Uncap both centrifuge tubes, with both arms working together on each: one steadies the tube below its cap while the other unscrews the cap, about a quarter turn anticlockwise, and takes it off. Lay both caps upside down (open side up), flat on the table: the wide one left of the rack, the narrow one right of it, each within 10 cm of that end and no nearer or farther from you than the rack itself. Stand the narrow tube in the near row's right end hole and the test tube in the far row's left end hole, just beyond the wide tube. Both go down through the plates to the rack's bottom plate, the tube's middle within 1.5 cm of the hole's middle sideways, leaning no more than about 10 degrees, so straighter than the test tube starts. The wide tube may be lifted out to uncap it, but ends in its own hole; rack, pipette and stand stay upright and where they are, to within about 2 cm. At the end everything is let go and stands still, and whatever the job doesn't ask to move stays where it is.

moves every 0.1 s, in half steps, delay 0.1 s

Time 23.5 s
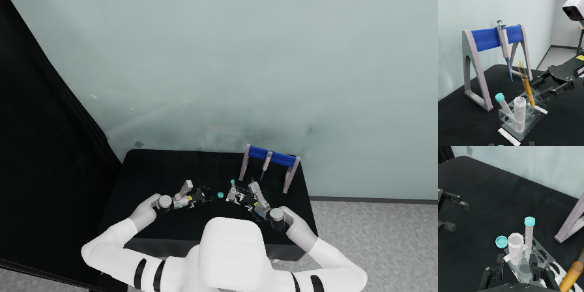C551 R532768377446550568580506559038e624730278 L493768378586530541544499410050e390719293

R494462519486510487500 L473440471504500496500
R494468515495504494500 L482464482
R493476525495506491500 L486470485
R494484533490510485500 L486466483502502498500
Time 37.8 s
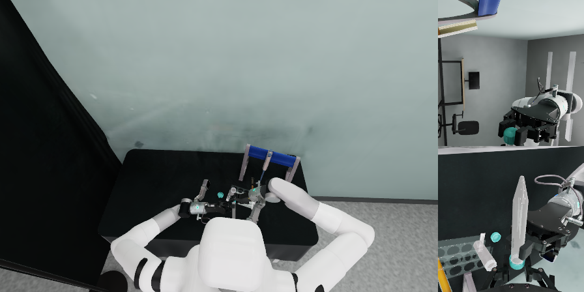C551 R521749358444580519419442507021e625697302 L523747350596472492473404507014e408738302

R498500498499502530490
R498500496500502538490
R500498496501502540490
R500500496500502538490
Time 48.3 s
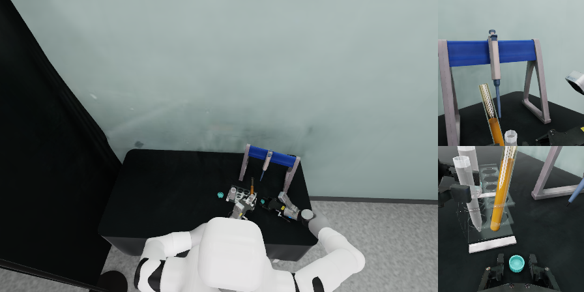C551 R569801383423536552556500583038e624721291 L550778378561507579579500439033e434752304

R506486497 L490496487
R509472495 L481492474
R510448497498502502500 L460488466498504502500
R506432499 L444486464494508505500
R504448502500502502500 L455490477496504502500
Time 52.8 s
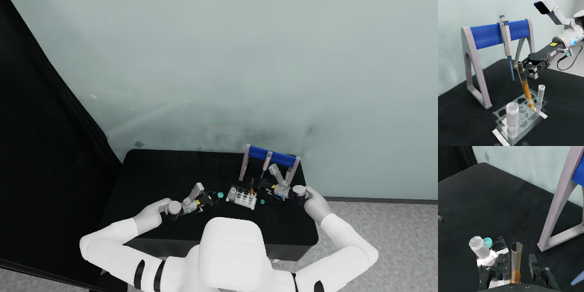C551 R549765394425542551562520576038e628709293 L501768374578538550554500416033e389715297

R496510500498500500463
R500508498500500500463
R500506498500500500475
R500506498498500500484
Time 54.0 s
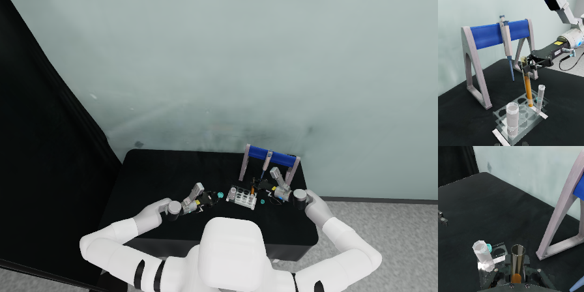C551 R549759391423531556561509578018e631708287 L501768374578538550554500416033e389715297

R500422480525500505490
R492418485517498504490
R466426506510492503490
R446438524506488501490
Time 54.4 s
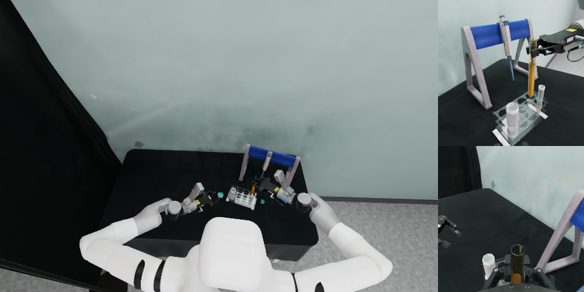C551 R547745388422523558560501580018e632706285 L501768374578538550554500416033e389715297

R431460530504482504490
R433476530504482504490
R441490529504484500490
R464488518504490500490
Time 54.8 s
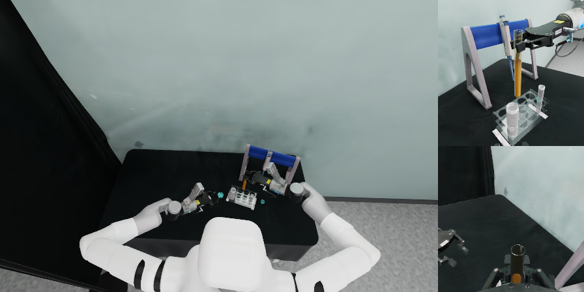C551 R534742393415522548549500587018e628709293 L501768374578538550554500416033e389715297

R471496513502492502490e483518524
R471504509502492502490e480520522
R469506508500492502490
R477502507500494500490
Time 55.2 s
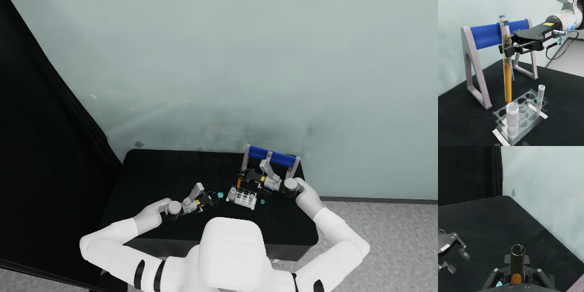C551 R528743395412521542544500590018e624711299 L501768374578538550554500416033e389715297

R483500506502496500490
R488502503
R494506503500498502490
R496510502
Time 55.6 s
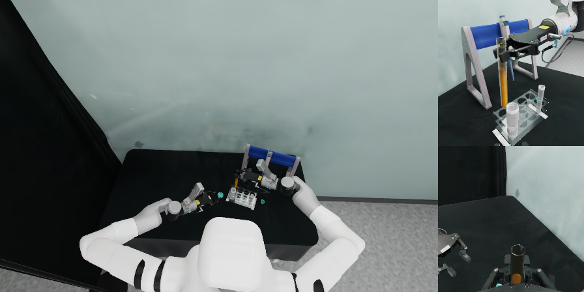C551 R526744395411521541541500591018e622713301 L501768374578538550554500416033e389715297

R494512501500498500490
R494510501
R496502500
hold
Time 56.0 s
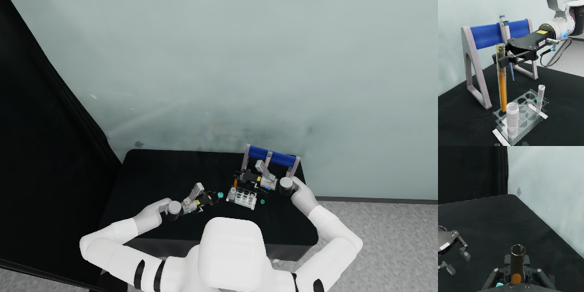C551 R525747396411522540541500591018e621713302 L501768374578538550554500416033e389715297

R498496500
R498496500
R500496500
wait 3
R500506502
R502514504
R502526504
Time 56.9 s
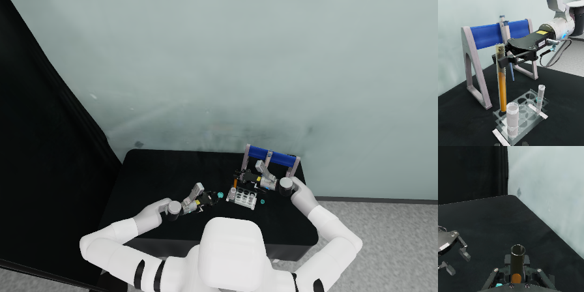C551 R525747396411521540541500591018e621714302 L501768374578538550554500416033e389715297

R502534502
R500540500
R500542500
R500542498
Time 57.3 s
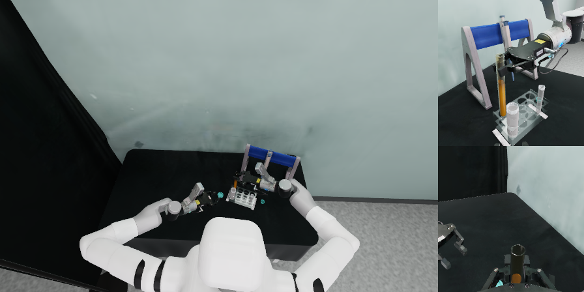C551 R525755396411521540541500591018e619717303 L501768374578538550554500416033e389715297

R500536498
R500530500
R500520500
R502518500
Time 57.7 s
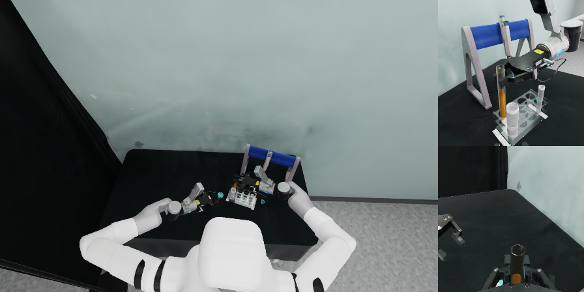C551 R525759396411521540541500591018e618719303 L501768374578538550554500416033e389715297

R500518500
R500520498
R500516498
R500514500
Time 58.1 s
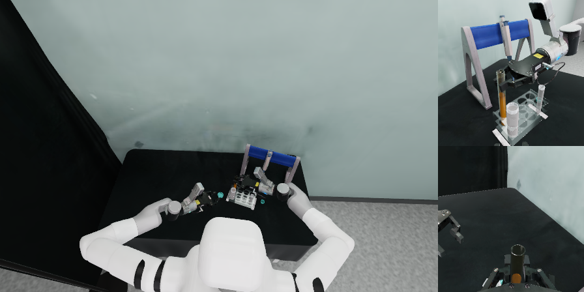C551 R525762396411521540541500591018e617720304 L501768374578538550554500416033e389715297

R500514500
R500512498
R500508498
hold
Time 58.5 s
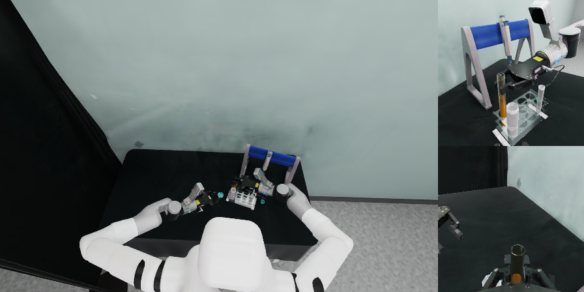C551 R525764396411521540541500591018e617720304 L501768374578538550554500416033e389715297

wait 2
R500502500500500502522
R500500500500500502522
R502500500500500500518
hold
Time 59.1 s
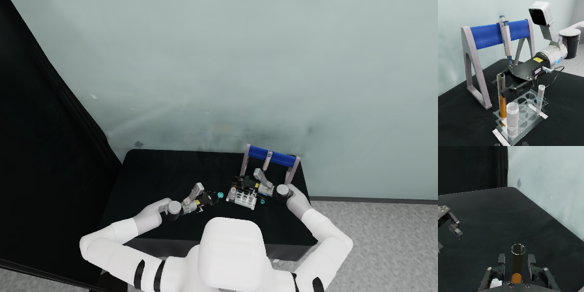C551 R525764396411521540541500591038e617720304 L501768374578538550554500416033e389715297

hold
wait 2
R511496495
R521494492
R539484486
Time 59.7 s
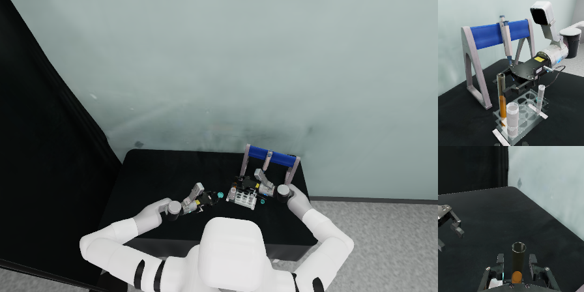C551 R528763395411521539540500592038e619719301 L501768374578538550554500416033e389715297

R548476480
R558462477
R560448475
R558436477
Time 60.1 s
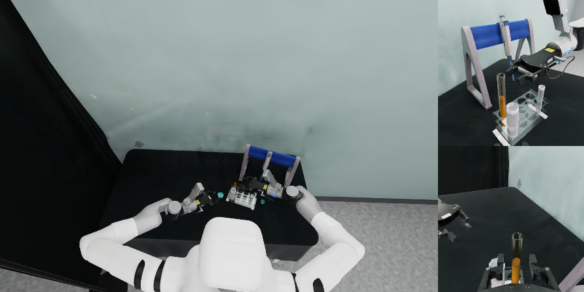C551 R538757390410521539540500592038e625715296 L501768374578538550554500416033e389715297

R554432480
R544440483
R539450488
R521474494
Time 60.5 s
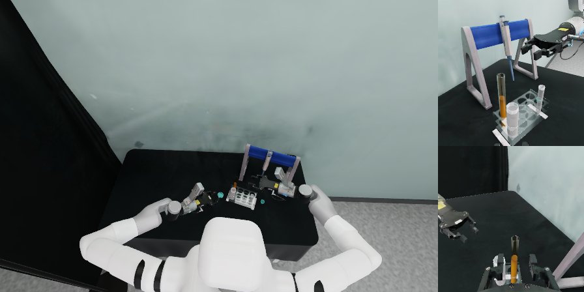C551 R548745386411521540541500591038e630708289 L501768374578538550554500416033e389715297

R506490499
hold
hold
hold
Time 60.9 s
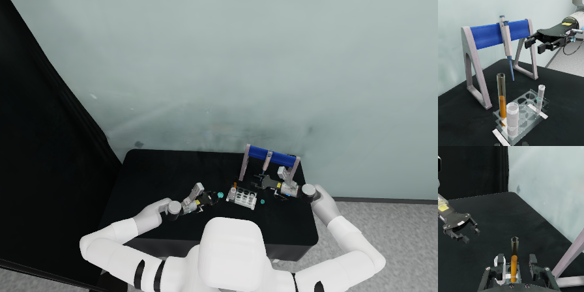C551 R548744386410521540540500592038e631707287 L501768374578538550554500416033e389715297

hold
hold
hold
hold
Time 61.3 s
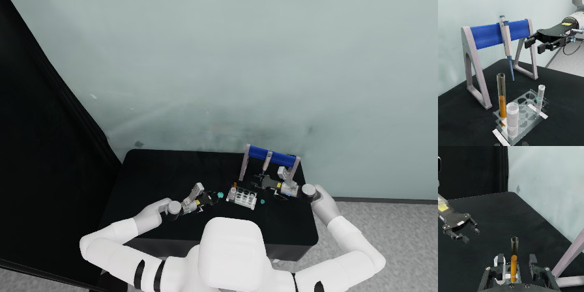C551 R548744386411521540541500591038e631707287 L501768374578538550554500416033e389715297

hold
hold
hold
hold
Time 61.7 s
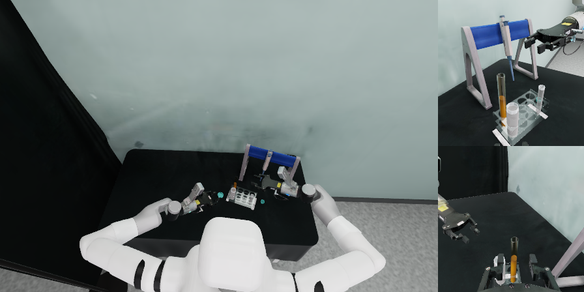C551 R548744386411521540541500591038e631707287 L501768374578538550554500416033e389715297

hold
hold
hold
hold
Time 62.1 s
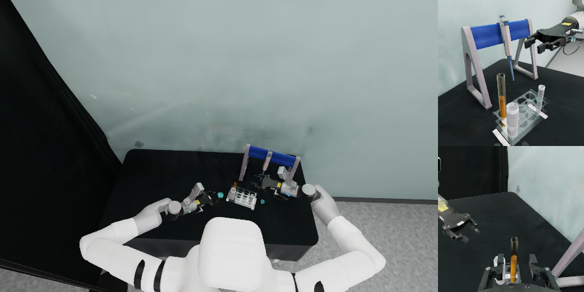C551 R548744386411521540541500591038e631707287 L501768374578538550554500416033e389715297

done
